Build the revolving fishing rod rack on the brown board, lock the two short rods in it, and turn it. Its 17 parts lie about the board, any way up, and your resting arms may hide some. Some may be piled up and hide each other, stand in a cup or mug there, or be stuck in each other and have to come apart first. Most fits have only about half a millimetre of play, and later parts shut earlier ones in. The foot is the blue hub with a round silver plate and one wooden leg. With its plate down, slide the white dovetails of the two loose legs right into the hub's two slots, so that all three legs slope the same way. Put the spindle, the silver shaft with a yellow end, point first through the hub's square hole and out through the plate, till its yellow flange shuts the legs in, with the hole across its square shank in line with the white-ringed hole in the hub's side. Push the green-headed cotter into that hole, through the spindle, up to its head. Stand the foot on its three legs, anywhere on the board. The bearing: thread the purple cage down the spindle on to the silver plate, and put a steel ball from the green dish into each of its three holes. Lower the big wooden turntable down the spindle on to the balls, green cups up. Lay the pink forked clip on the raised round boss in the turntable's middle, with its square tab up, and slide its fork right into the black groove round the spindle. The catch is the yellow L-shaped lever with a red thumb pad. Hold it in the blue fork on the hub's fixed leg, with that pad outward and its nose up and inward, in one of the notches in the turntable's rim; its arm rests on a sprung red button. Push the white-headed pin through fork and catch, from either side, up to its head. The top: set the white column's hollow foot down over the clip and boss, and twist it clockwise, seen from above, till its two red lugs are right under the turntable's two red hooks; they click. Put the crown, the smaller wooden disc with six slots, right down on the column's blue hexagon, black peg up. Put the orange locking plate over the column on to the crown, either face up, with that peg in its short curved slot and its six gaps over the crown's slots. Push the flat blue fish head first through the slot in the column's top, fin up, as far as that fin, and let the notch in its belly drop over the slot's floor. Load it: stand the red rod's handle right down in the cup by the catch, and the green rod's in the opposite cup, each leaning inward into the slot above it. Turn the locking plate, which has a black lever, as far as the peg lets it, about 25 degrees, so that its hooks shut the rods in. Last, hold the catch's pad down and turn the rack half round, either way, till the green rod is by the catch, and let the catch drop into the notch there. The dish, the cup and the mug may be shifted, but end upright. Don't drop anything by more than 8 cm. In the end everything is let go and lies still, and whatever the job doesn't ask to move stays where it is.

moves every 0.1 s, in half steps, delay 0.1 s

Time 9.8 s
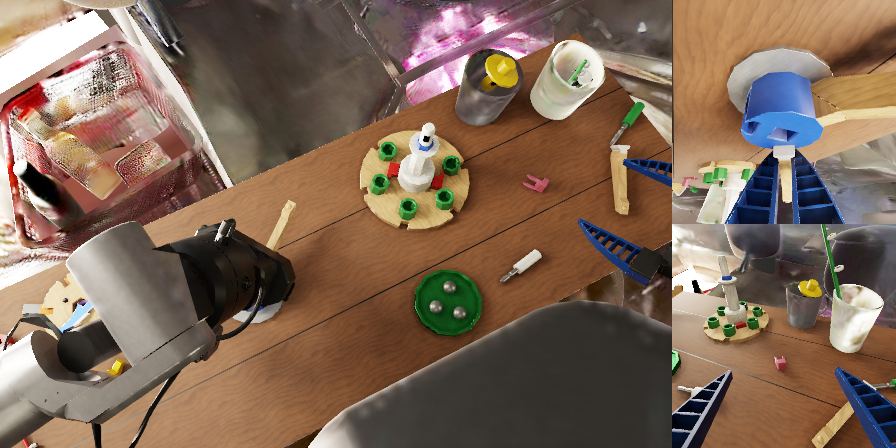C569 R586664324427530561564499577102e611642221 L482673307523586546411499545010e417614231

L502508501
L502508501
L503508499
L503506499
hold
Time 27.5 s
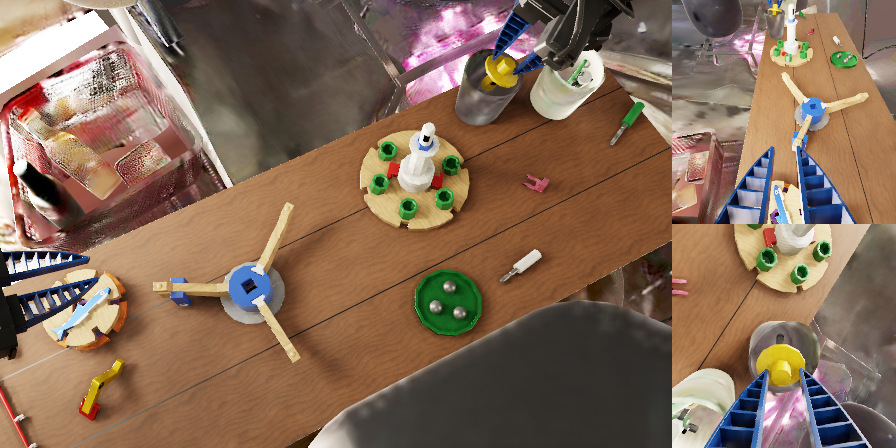C569 R559659368462592497416467542024e602578308 L438645291575551542549500413022e405602200

R499502497498500499482
R499502497498500499483
R499502497498500499483
R499492497
R499480497
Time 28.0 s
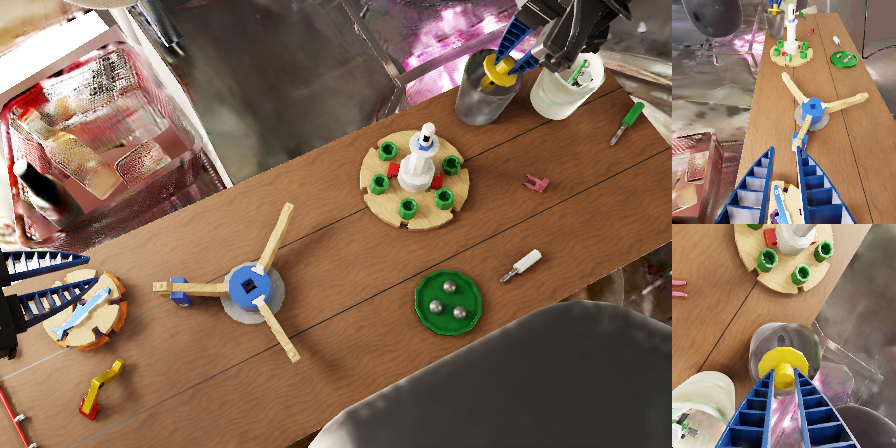C569 R558659368462592496416467543019e602578308 L438645291575551542549500413022e405602200

R497470501
R498468504
R500468504
R500468504
R500468504
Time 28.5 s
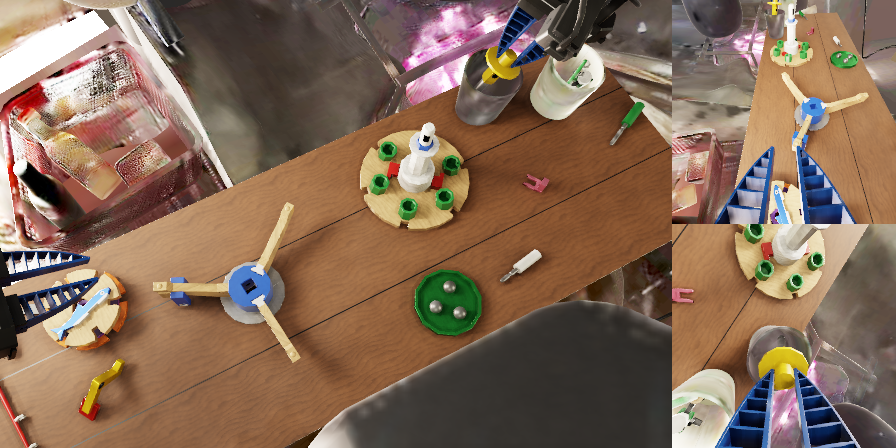C569 R558653367462592495415468543019e602576308 L438645291575551542549500413022e405602200

R498468504
R501468503
R501468503
R500468504
R498468504
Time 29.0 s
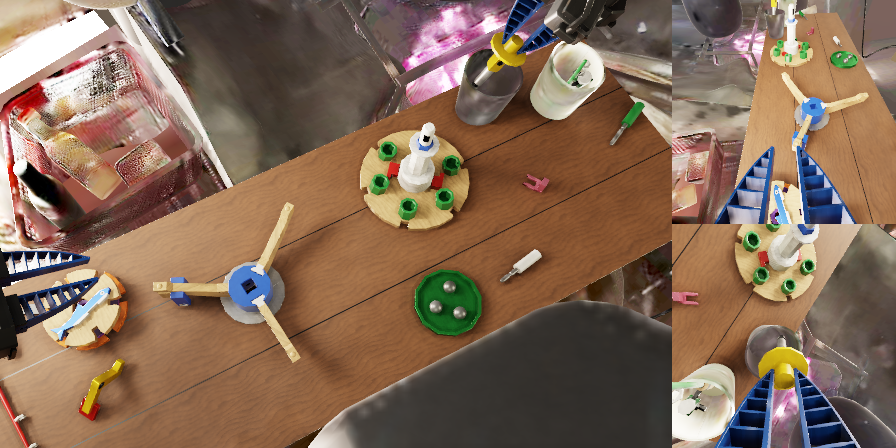C569 R557646367462592495415468543019e601573307 L438645291575551542549500413022e405602200

R498468504
R498468504
R500468504
R498468504
R498480504
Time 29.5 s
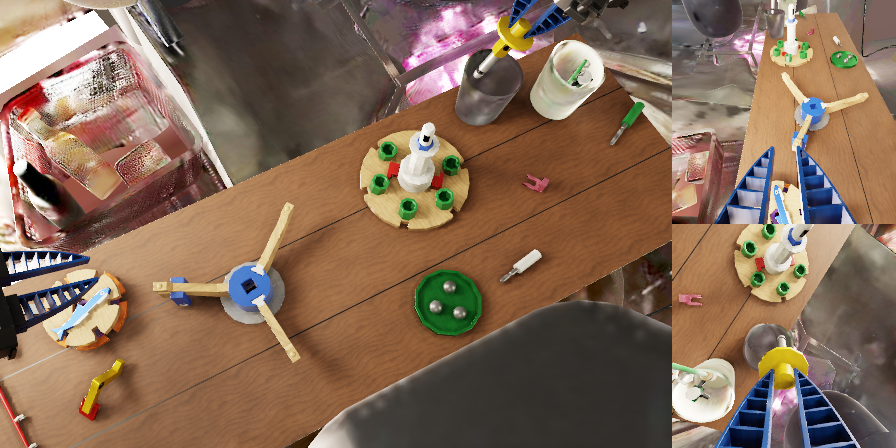C569 R557639367462592495416468543019e601571307 L438645291575551542549500413022e405602200

R498492504
hold
hold
L511492505514480477506
L519486508528460457506
L517498494521450448500
